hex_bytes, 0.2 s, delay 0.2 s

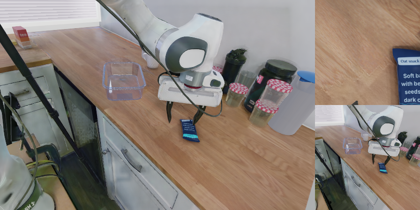R 133 405 468, -1 100 1, 100 1 -6, 80. Camera 468, 6 60 80, 99 -10 0

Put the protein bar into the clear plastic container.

7EA83D820800800800000
